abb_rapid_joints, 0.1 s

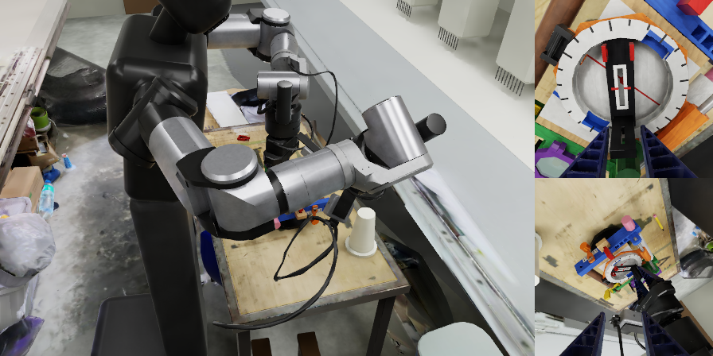R joints -57 -84 33 -86 -131 97 46, 319 -243 302, -23 57 -79, -88 23 42, 33. L joints -89 33 -74 -110 83 88 31, 261 1 133, 1 0 -100, -63 -78 -1, 30. Camera 113 -981 905, 9 78 -62, 99 -12 0
T_ROB_R: MoveAbsJ [-56.7,-83.7,33.4,-86.1,-131.0,97.3,45.7], vmax, fine, tool0;
T_ROB_R: g_MoveTo 33.3;
T_ROB_L: MoveAbsJ [-89.5,33.0,-74.2,-110.2,83.4,88.3,30.8], vmax, fine, tool0;
T_ROB_L: g_MoveTo 30.3;

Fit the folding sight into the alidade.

T_ROB_R: g_MoveTo 33.9;
T_ROB_L: MoveAbsJ [-90.0,33.2,-73.8,-110.5,83.8,88.6,30.4], vmax, fine, tool0;
T_ROB_L: g_MoveTo 31.7;
